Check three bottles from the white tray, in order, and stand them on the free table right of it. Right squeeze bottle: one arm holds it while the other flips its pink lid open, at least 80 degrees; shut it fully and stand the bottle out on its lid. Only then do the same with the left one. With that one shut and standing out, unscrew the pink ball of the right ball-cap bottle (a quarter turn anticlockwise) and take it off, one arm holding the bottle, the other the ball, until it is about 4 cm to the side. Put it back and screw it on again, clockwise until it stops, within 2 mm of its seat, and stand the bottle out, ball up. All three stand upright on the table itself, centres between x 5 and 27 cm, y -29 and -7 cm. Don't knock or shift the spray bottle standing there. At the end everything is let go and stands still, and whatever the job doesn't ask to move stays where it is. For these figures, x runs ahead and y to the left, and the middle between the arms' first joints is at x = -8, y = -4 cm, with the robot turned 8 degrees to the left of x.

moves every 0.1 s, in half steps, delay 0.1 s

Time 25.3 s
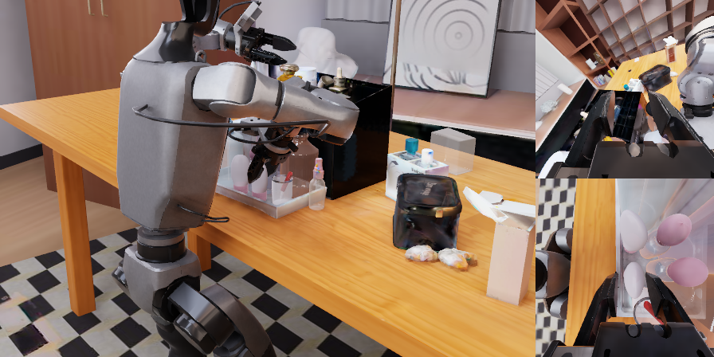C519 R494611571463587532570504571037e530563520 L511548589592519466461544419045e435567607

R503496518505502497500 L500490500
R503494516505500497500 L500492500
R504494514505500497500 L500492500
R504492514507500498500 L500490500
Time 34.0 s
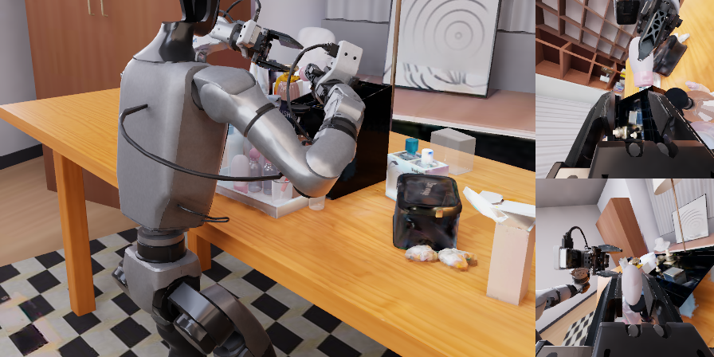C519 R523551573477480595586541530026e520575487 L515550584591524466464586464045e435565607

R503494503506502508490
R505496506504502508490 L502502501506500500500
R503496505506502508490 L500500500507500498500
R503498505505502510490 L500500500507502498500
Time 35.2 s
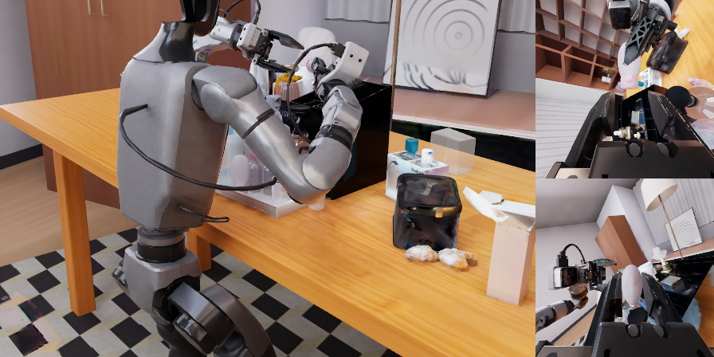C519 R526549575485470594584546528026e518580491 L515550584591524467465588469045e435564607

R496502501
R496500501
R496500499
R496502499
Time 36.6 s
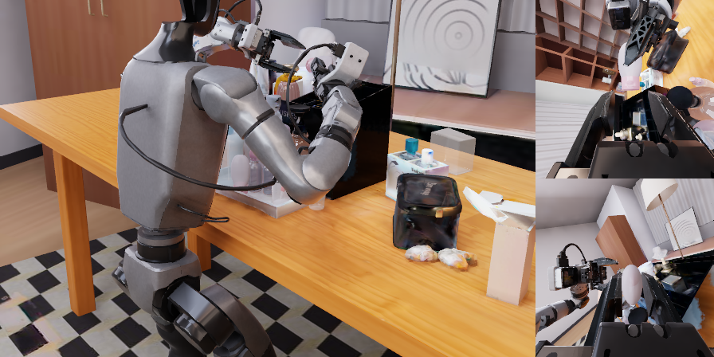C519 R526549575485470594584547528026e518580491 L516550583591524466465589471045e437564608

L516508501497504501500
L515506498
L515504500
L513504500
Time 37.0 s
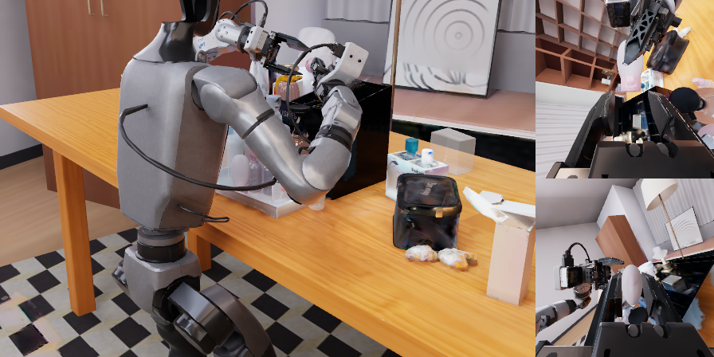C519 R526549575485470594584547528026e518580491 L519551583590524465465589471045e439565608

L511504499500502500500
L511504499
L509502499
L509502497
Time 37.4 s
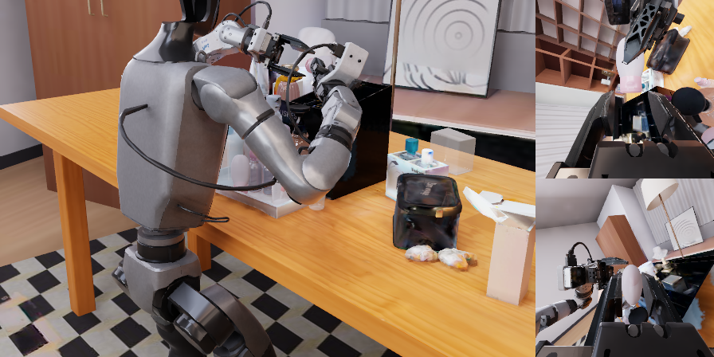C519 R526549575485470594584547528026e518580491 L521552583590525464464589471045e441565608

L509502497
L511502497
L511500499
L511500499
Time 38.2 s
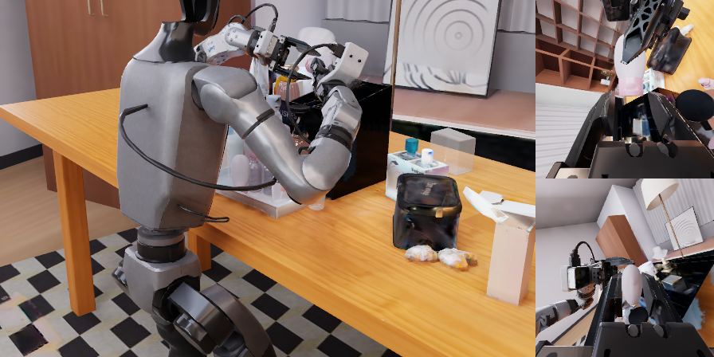C519 R526549575485470594584547528026e518580491 L524554583590525464464589472045e443566607

L505498497
L503496497
L501496498
L501496498
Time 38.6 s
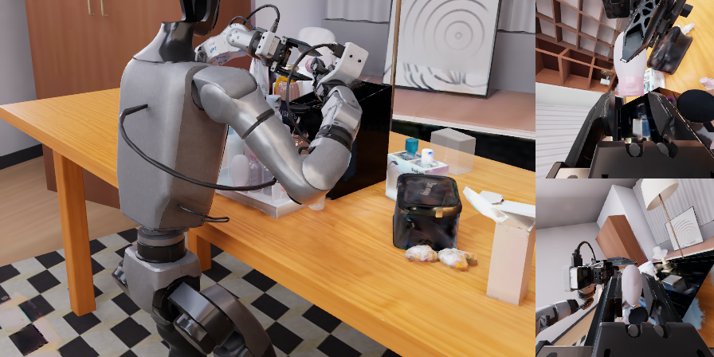C519 R526549575485470594584547528026e518580491 L525554583590525464464589471045e444566607

L501496498
L501496498
L501496498
L501496498
L501496498
L501496498
L501496498
L500496500
hold
L500496500498502499480
L500498500498502499480
L501498498500502500489
L500498500500500500495
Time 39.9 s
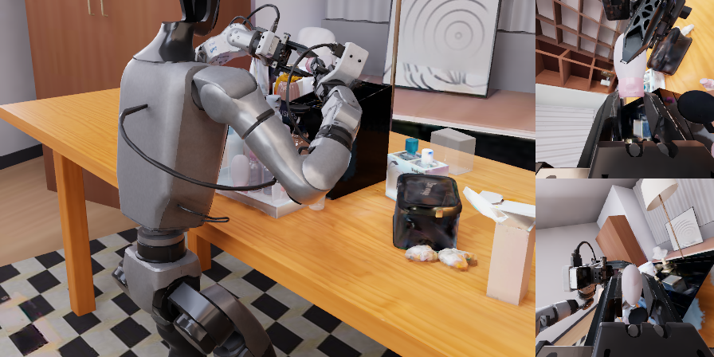C519 R526549575485469594584547528026e518580491 L525554583590525464464589472030e444566607

L500498500500500500495
L500498500498500499495
R495498496506488508490 L493494496496508501505
R492496491510478516490 L485488493491518503500
R489496488512470523490 L478486489488526505500
R489496488513468525490 L476486488486526504500
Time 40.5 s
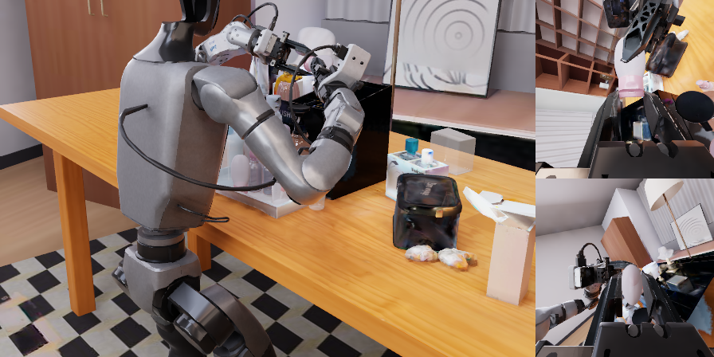C519 R526548574481465592579550536026e518581492 L523553582587525458461588473030e444566607

R487496490514466523490 L474486488484526503500
R489496488513466525490 L475484486482526503500
R487494488512466523490e498514527 L476482484482524503500
R487496488511466524490e497516530 L476482484482524503500
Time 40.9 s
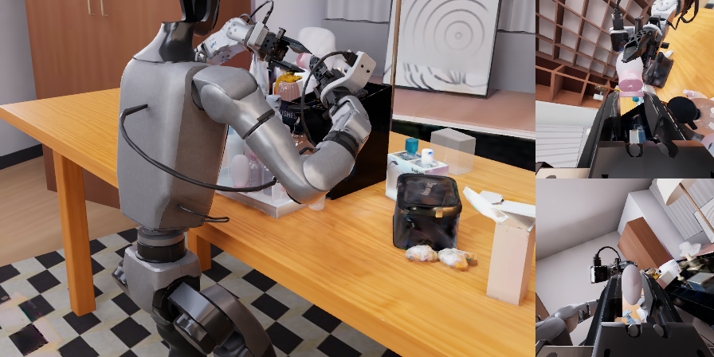C519 R524547572470454583563556554026e518581494 L519551580579523443455584471030e445567607

R488494486512466523490 L478482483480524502500
R488496486512466521490 L479482481479524502500
R490498493508476515490 L485488487485516502500
R491498495506478514490 L485488487485514502500
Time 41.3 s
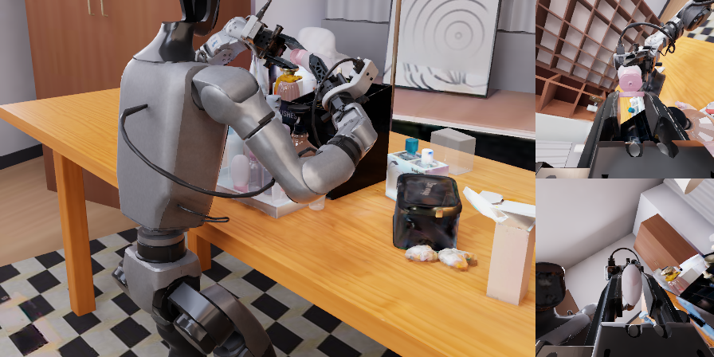C519 R522546569463443573544558568026e518583498 L516549577571518432449581469030e446568607

R491498495506478514490e494512527 L485488487485514502500
R492498493508478515490e492514531 L486486485485514502500
R492498493508480513490 L486488485485514500500
R492498493505480510490 L488488486485514500500
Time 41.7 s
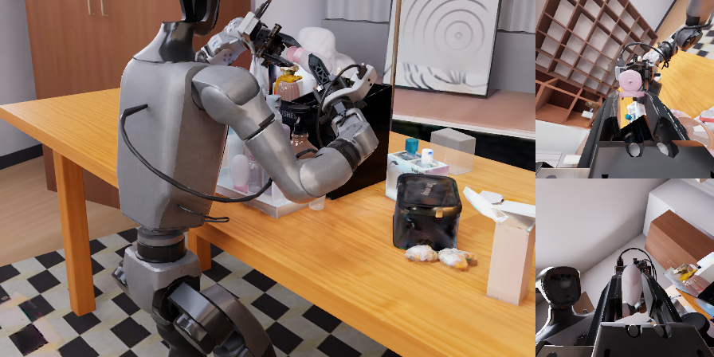C519 R521545568460435565530558576026e517585501 L514547576566514426446578467030e447569606

R491498495505480510490 L487488488485512500500
R492500498503482509490e495506524 L489490488487512500500
R492500498503484509490e492510525 L489490488487510500500
R494500498504486508490 L491492489488510498500
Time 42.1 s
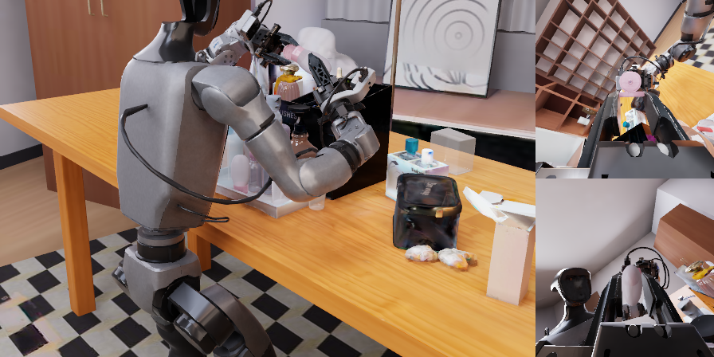C519 R520545566459430558519556581026e517586504 L513546574561508421444575465030e447570606

R492500498502486507490 L491492489490508499500
R492498498504486508490 L491490489490508499500
R492498500504486508490 L491490489490508499500
R492498500504488508490 L491490489490508499500
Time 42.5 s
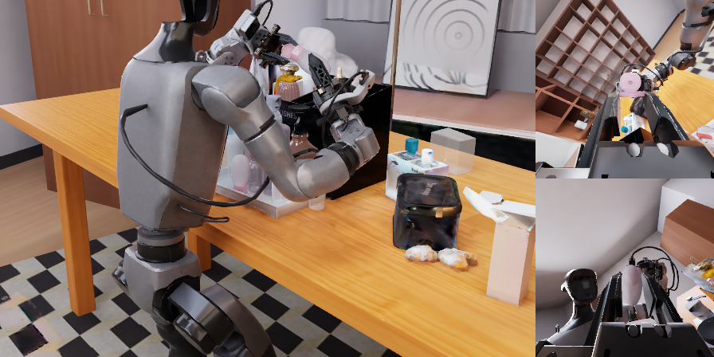C519 R520545566458427554511555583026e516587506 L512545573559504419443574463030e448571605

R492498500502488507490e493506523 L491492489490508499500
R492498498504486508490e490506524 L491492489490508499500
R494500498502486507490 L492492487490508499500
R492498498503486505490 L492492487490508499500
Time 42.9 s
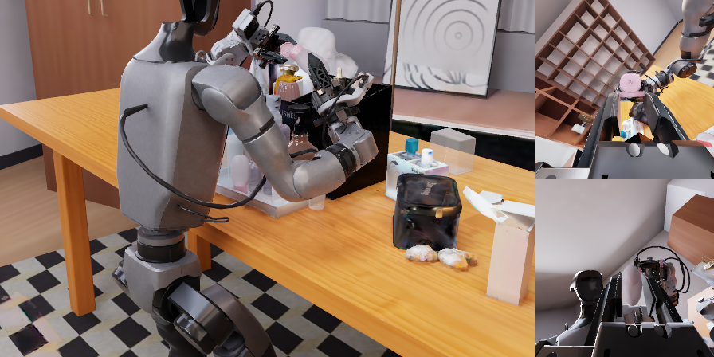C519 R520544565459423549504552585026e514588509 L511544572556500417442572461030e448572605

R492498500505486506490 L490490486490510499500
R492498500504486508490 L489490488490508499500
R493500502501490504490 L492494491492506500500
R492500504499494502490 L494496494496504499500
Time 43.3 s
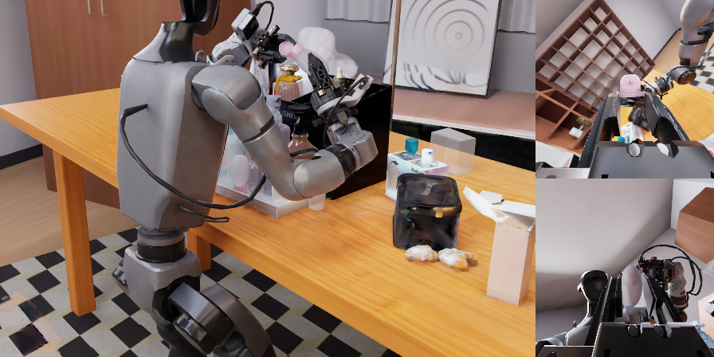C519 R519544564460420545497550586026e514588510 L511544571554496416442570459030e448573604

R495500503 L494494494
R494500505 L494496494
R494500505 L494496494
R494500505 L495496494
R494500505 L495496494
R494500505 L495496494
R494500505 L495496494
R494500505 L495496494
R494500505 L495496494
R495500503 L495496494
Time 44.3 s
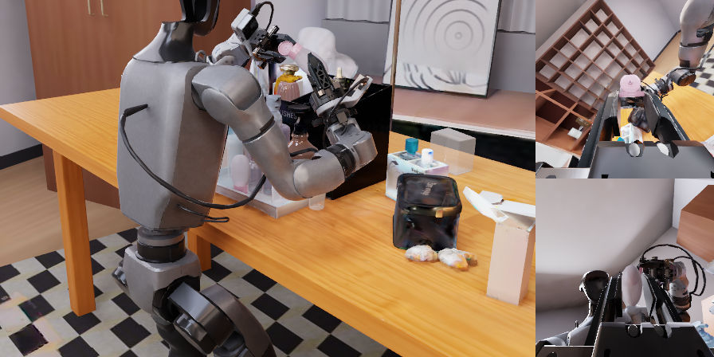C519 R519544564460419543495549587026e514588510 L510543570553495416442570459030e448573604

R497500503 L497498497
R497500503
R497502503
R497502503
R497502503
R497502503
R497502503
R497502503
R499502504
R501504509493512489490 L504506508508496500500
R506506514487524481490 L510510516518490502500
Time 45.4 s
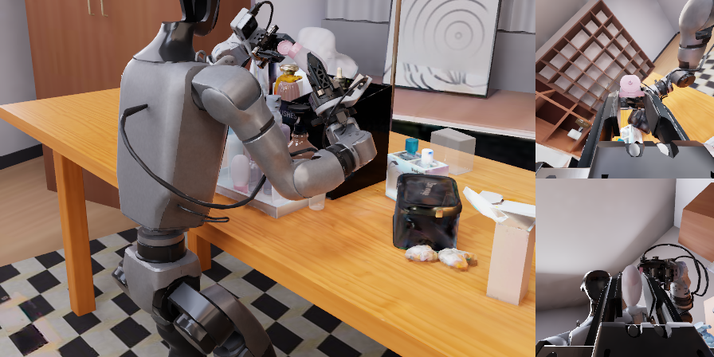C519 R519543564459419543494549587026e514588510 L510543570553495415441570459030e448573604

R509508518483534474490 L516516524527484502500
R511510520483538474490 L519520525526480504500
R513510519483538474490 L521522526527478502500
R513510519483538474490 L524520524525476501500
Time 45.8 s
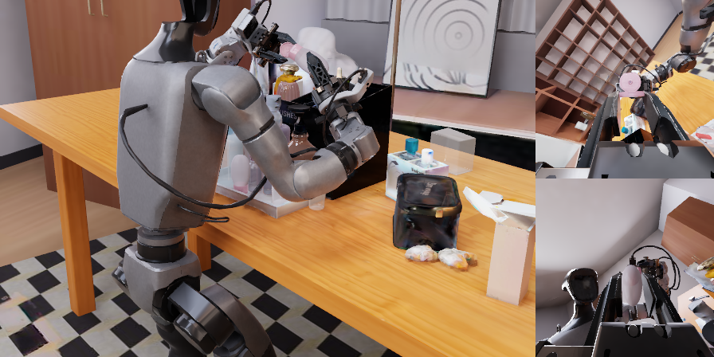C519 R519544566457429556515555582026e515587508 L511545573559506420444575465030e447571606

R514508517484538472490e494506494 L526518523523476499500
R514506517486538472490e493506496 L526518523523476499500
R514506515485538474490 L527516521521476498500
R512508514487534475490 L524516518520476498500
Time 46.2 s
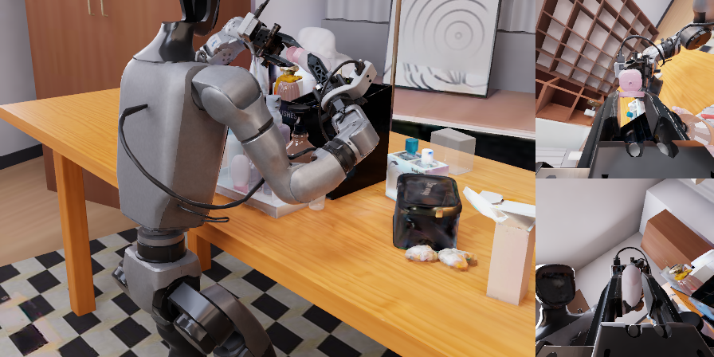C519 R521546569461442571540559570026e514588507 L515548577569517430449580469030e446569606

R510506509489526482490 L519512512513482498500
R510504509491522482490 L517510512511482497500
R508504507490522484490 L519512512509482499500
R508504509491524482490 L519510512511482497500
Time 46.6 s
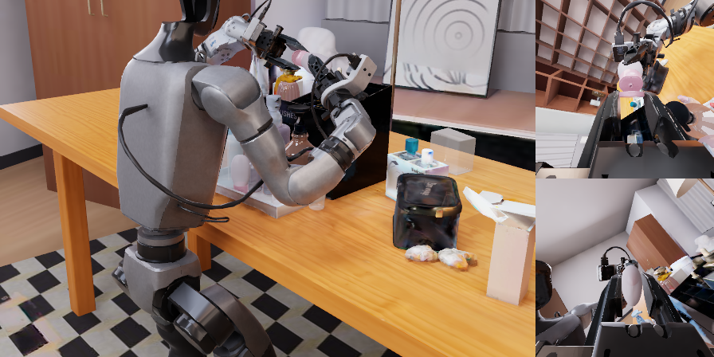C519 R523547571466451580556558559026e513588505 L518550579576522439453583471030e445568607

R507504504493516487490 L514508509507488498500
R507502504495514488490 L512508508507488498500
R507504504495516490490 L512506508507488498500
R506504506493518487490 L514508509507486498500
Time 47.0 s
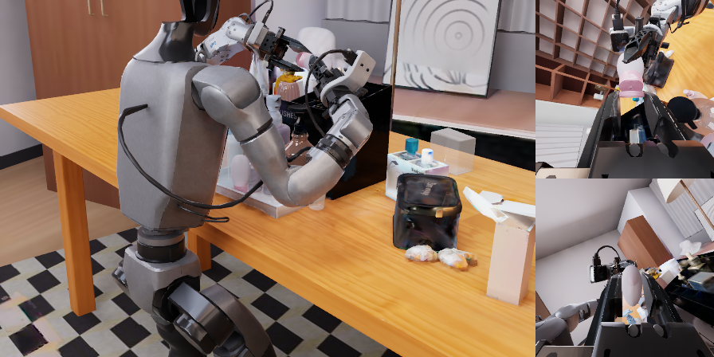C519 R524547573471457585566555551026e513588504 L520551581581524446456585471030e444567607

R505502504495516488490 L514508509507486498500
R505502504495512490490 L512504508505488497500
R506502502496512492490 L511504505505490497500
R506502502496512492490 L511504505505490497500
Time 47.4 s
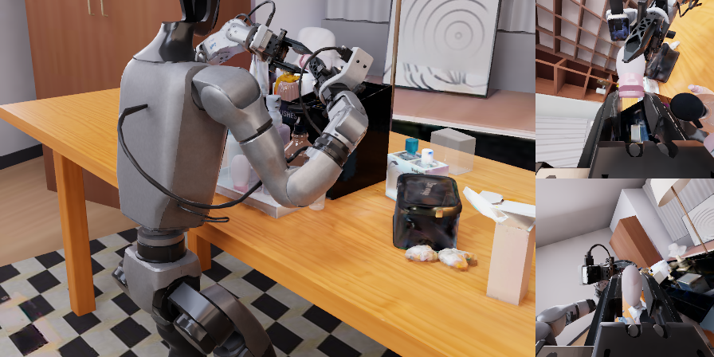C519 R525548574476462589574553542026e513589504 L522552582585525453458586471030e444567607

R506502502497512491490 L511504505505488497500
R506502502497512491490 L510504507505488497500
R506502502497512491490 L510504507505490497500
R506500502497512491490 L510504507505490497500
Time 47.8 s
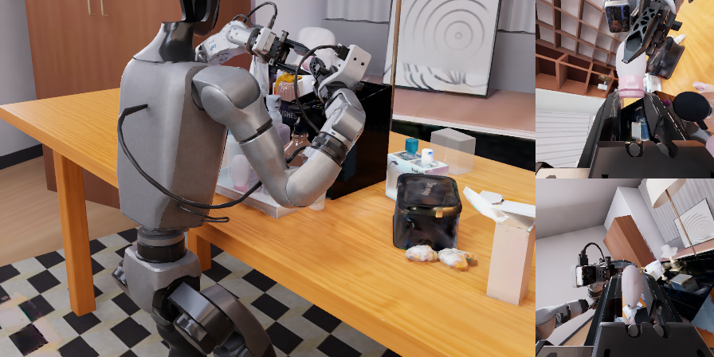C519 R525548575480466592579550536026e513589504 L523553582587525458461587471030e444567607

R504500501498510493490 L508502507505492497500
R504500501497510495490 L509502505505490497500
R506500502497510495490 L511502504505490497500
R506502502498510493490 L512502502505490497500
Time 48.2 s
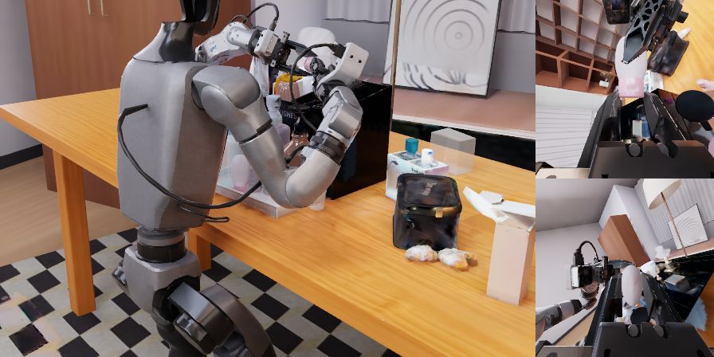C519 R526549575484469594583548530026e513589504 L524554583589526462462588471030e444567607

R506500502498510493490 L513500500503490497500
R502500501499506496490 L509500499503494497500
L505500497
L503498499
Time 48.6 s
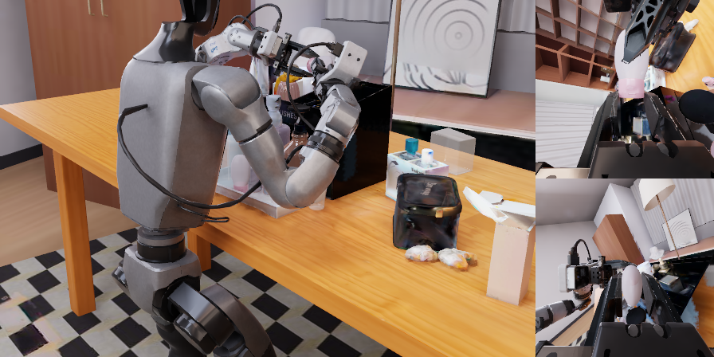C519 R527549576487472595586545525026e513589504 L525554583591526468464589470030e445567607

L503498497
L503498497
L503498497
L503496497
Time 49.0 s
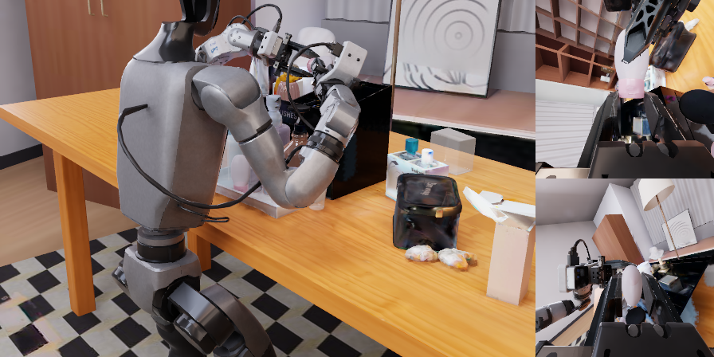C519 R527549576488472595586545525026e513589504 L525554583591526468464589470030e445567607

L503496497
L503498497
L503498499
L503498499
L503498497
L503498497
L503498499501500498520
L503498499501500498520
L503498503501498498513
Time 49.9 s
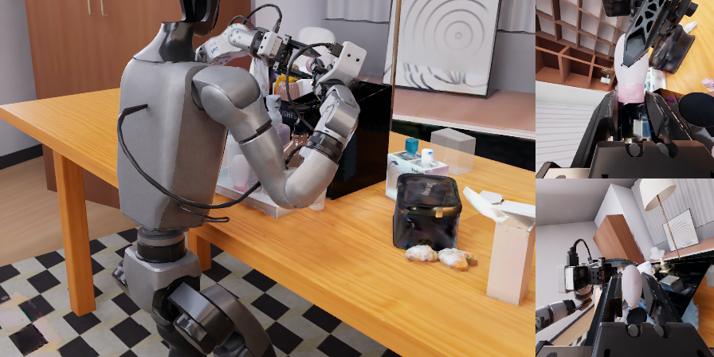C519 R526549576487471595585545526026e512589504 L525554582591525466464589471043e446567607

R504500499 L503500509
R504500499 L503500509
R504500499 L503500509
R504500499 L503500511
R504500499 L493494508
R504500499 L484490505
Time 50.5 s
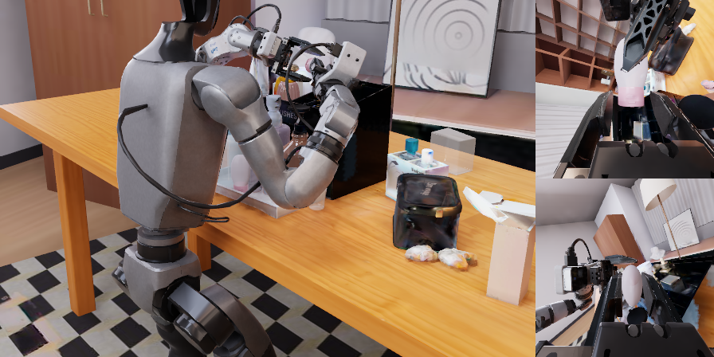C519 R526549576487471595585545526026e512589504 L525554581590525465464589472050e445567607

R504500499 L475486505
L474486504500494500500
L474486504
L475484505500494500500
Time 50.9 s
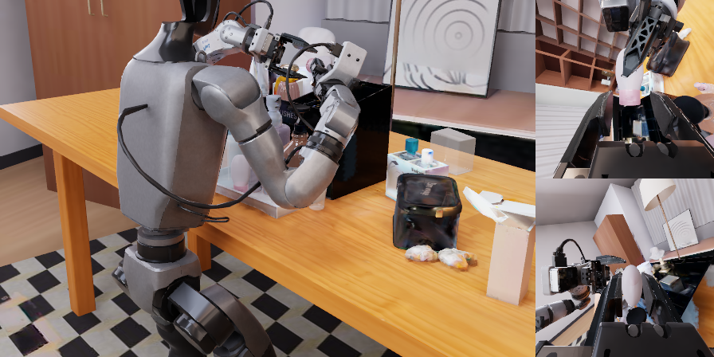C519 R526549576487471595585545525026e513589503 L521551579590525465464589473050e443566607

R496508492492496491490 L481488519496490499500
R490516484484490484490 L489490530492488500500
R489522482480488483490 L495492536489486501500
R487522481482486484490 L496490539489486501500
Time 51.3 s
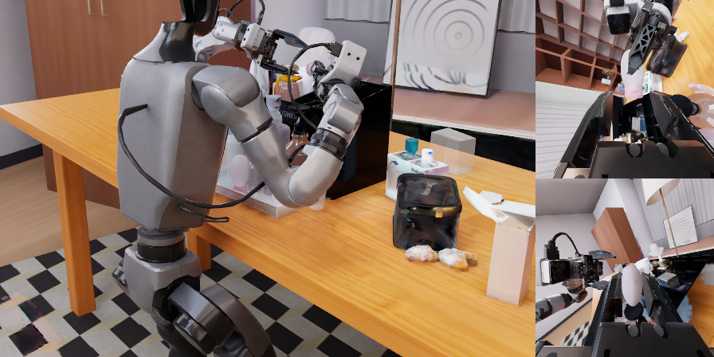C519 R526551574483478596588541525026e515587501 L517549580591524465465589470050e440566608

R486522479482484484490 L497494543489484501500
R489522480482488484490 L497494543489484501500
R489524480480488483490 L497492543489484501500
R488524477480488483490 L495492544489484501500
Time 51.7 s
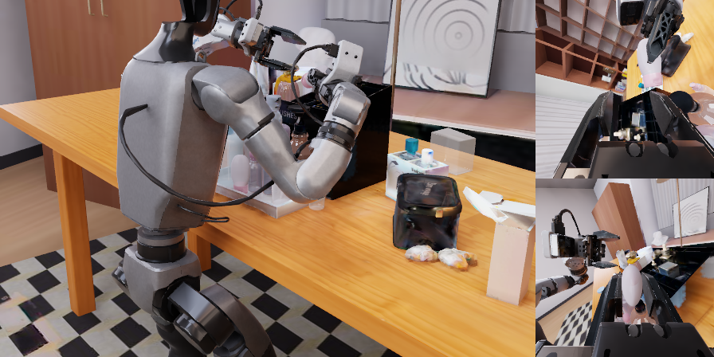C519 R523554571473491596589535528026e518583496 L516548583592522468466587464050e439566607

R492524479480488483490 L495494542489484501500
R489524480480488483490 L495496542489484501500
R490526478479486481490 L495494544489484503500
R491524481480488483490 L495494542489484503500
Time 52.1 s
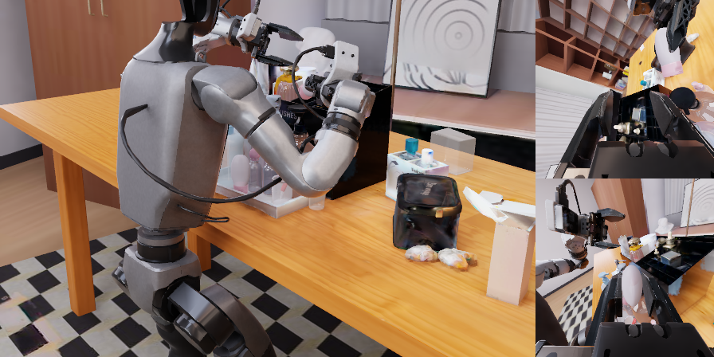C519 R522558567466505594590529531026e520578492 L515546587593521471468584457050e437566607

R489522480481488481490 L495494542489484503500
R489522480481488481490 L495496544487484500500
R489520480483488482490 L495496544489484501500
R491522481483488482490 L495496544489484501500
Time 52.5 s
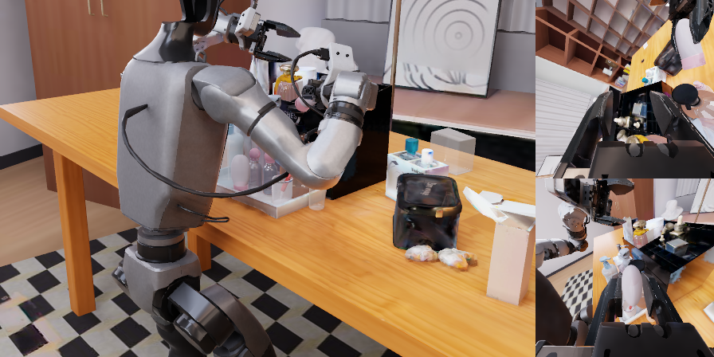C519 R520563563460521589591523536026e522573488 L513545591595520474470581451050e436566607

R492522479481486479490 L493494544489484503500
R494520479481488479490 L493496542489484503500
R492520479481488481490 L493496544489484503500
R492522479481488481490 L493498544487484502500
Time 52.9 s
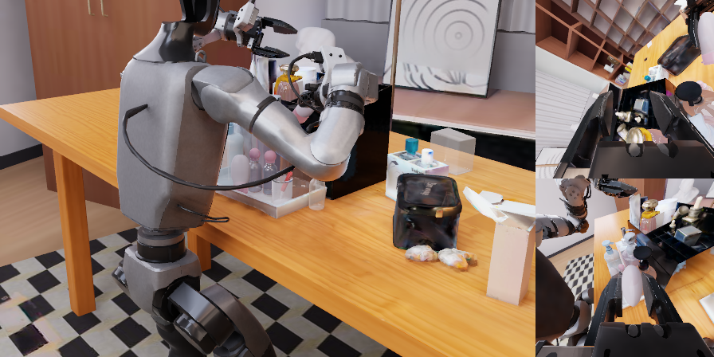C519 R518567559455535582589518541026e524568486 L512543595596519478472578445050e435566607

R493520481483490482490 L493498544489484503500
R495520482483490480490 L493498542489484503500
R494520479481488479490 L493496544489484503500
R496520480483490480490 L493496544489484503500
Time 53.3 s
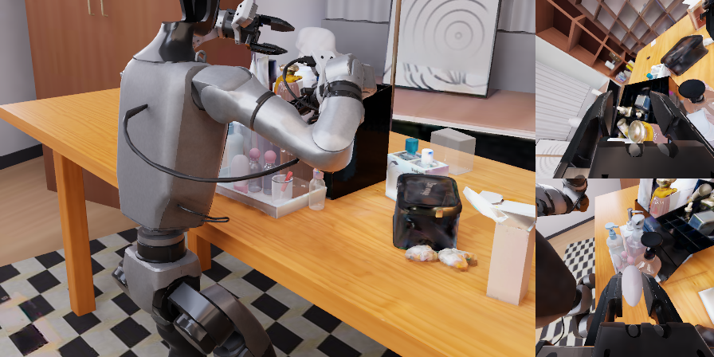C519 R516571555454550573588513546026e525563484 L511542599597518481474575439050e434565607

R496522480483490482490 L493496544489484503500
R496522480483490482490 L491496541489484503500
R496524480483490480490 L491496541489484503500
R497526482485490481490 L494498534493488502500
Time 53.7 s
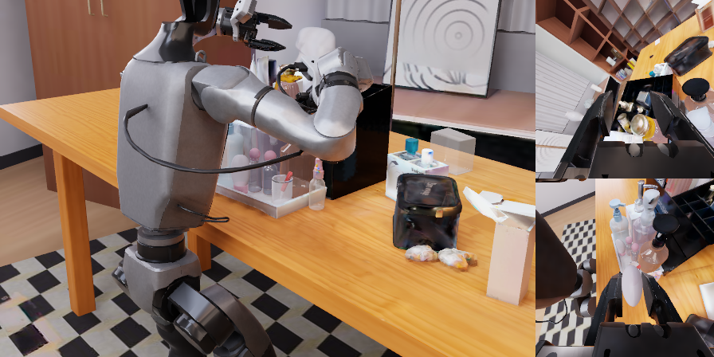C519 R514575552454562563585509552026e525559483 L510541603597518485477571433050e433565607

R497528482484490483490 L496500526496490501500
R499528483484490483490 L498502520497492501500
R500524485486494485490 L498502518497492501500
R502524488490494486490 L498504518499492502500
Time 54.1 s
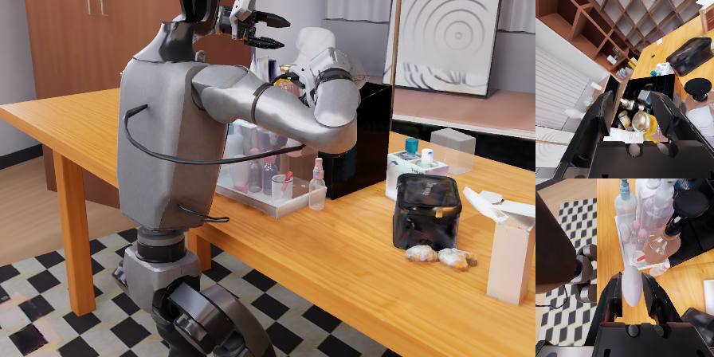C519 R512580548456573553581507558026e525556483 L509541605598518486478569431050e433565607

R501526490491496489490 L498504518499492502500
R504530489491496489490 L498504518500494500500
R502534488489496488490 L500504519500492500500
R504534489489496488490 L501502517499494502500
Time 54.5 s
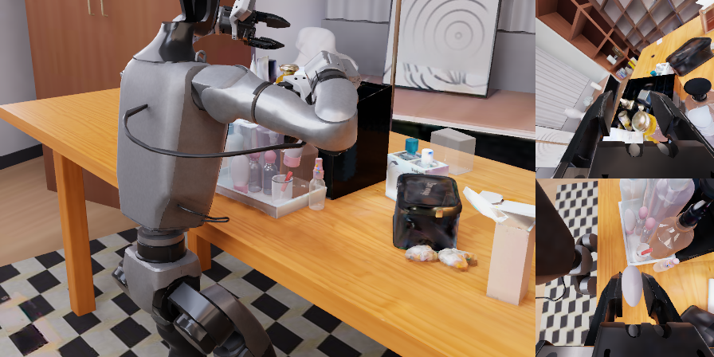C519 R511584546458578546579506561026e525555483 L509541605597518486478569431050e433565607

R503528490493498489490 L501504517497492501500
R506526494495500490490 L501506517497492501500
R506528495496500492490 L498506518499492502500
R506534495495500494490 L499504516499494502500
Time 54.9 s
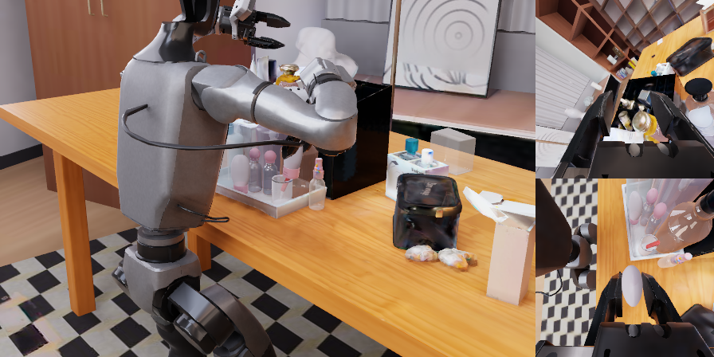C519 R510590544461583541577505564026e525555482 L509541605598517487478569431050e433565607

R505536497497500495490 L499504516499494502500
R505534497498500493490 L499504516499494502500
R505534497498500493490 L499504516499492502500
R503534497497500495490 L501504517499492502500
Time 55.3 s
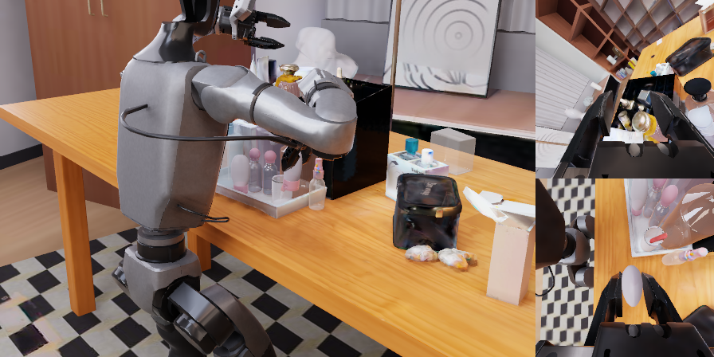C519 R510595543463584538576505564026e525557482 L509541605597518486478569431050e433565607

R503528497497500495490 L500504519499492502500
R503528497 L500504519499492502500
R505530497497500495490 L498504518499492502500
R503530497 L499504516499494502500
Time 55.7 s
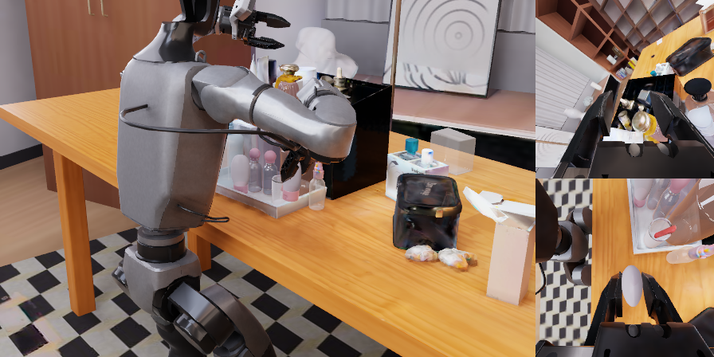C519 R510601542464586536576504565026e524558482 L509541605597518486478569431050e433565607

R505528497497500495490 L499504516500494500500
R507526498e500500500 L499504516500492500500
R506524500497500495490 L500504519499492502500
R506520500 L500502519497492501500
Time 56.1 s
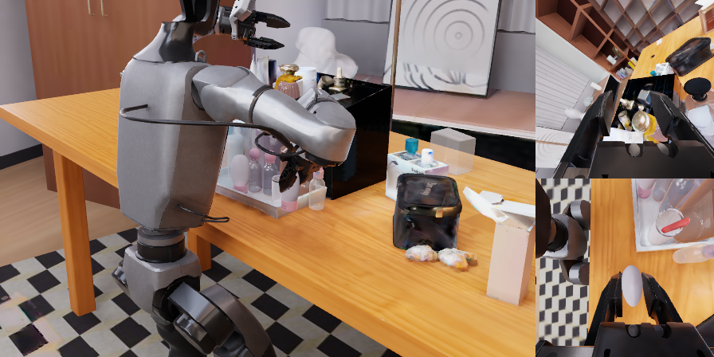C519 R509605541464587534575505566026e524560482 L509541605597518486478569431050e433565607

R506518500 L501504517497494501500
R506516500 L499506516499492502500
R506516500499502496490 L499506516499492502500
R506516500 L501506517499492502500
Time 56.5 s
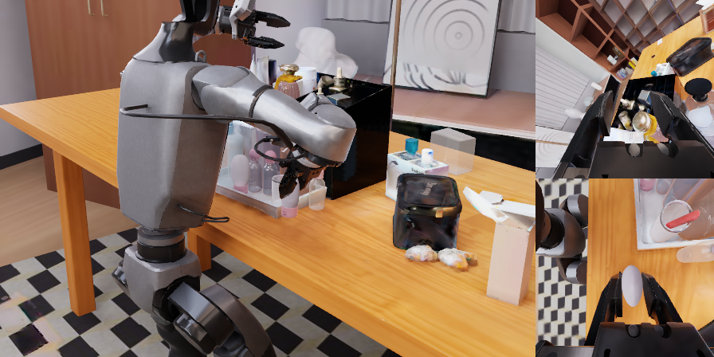C519 R509608541465588533574504567026e524560482 L509540605598517486478569431050e433565607

R507514498 L500504519499494502500
R506512500 L500504519499494502500
R504510499 L499504516499494502500
R506510502 L499504516499492502500
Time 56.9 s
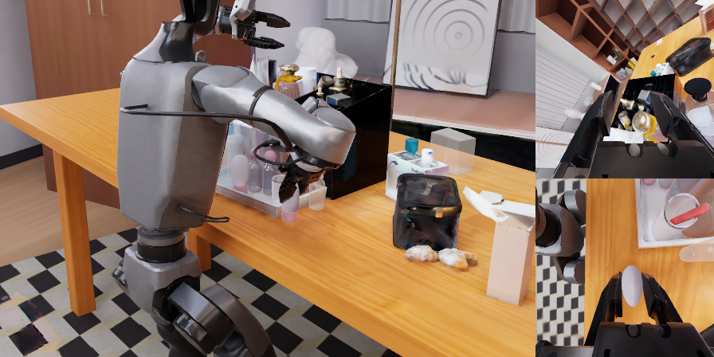C519 R509610541466588533574504567026e524561482 L509541605597518486478569431050e433565607

R506510500 L499504516499492502500
R506512500 L501504517499492502500
R506512500 L499504516500492500500
R506512502 L499504516500492500500
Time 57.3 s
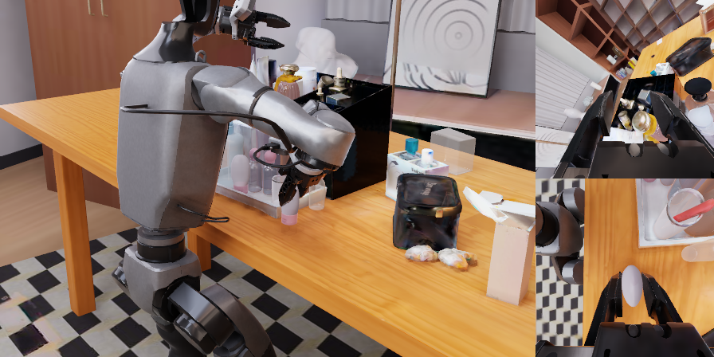C519 R509612541466588533574504567026e523562482 L509541605597518486478569431050e433565607

R504512501 L499504516499494502500
R506512502 L499502516499494502500
R506512500 L501502517499494502500
R506510500 L501504517499492502500
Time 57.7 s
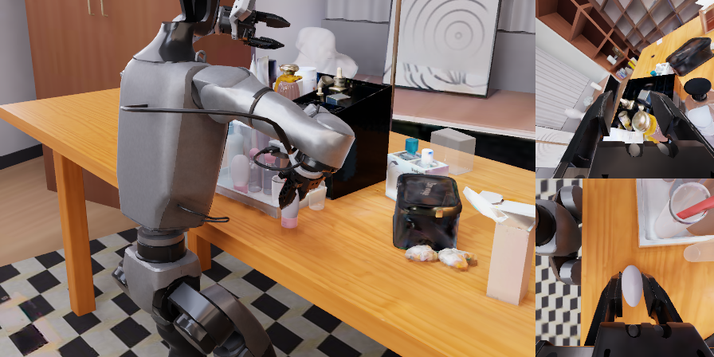C519 R509613541466588533574504567026e523562482 L509541605597518486478569431050e433565607

R504506499 L501504517499492502500
R504502501e503494503 L499504516499492502500
R504502501e503494503 L499504516499492502500
L499504516500494500500
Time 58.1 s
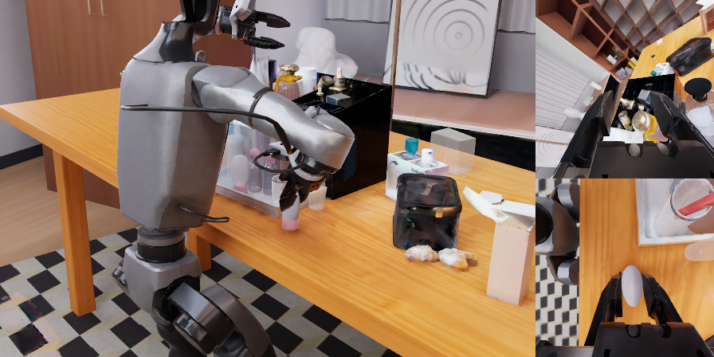C519 R510614541467588533574503567026e523563482 L509541605597518487478569431050e433565607

L499504516500494500500
R504500501 L499502516500494500500
R506500502 L501502517499492502500
R504500501 L501504517499492502500
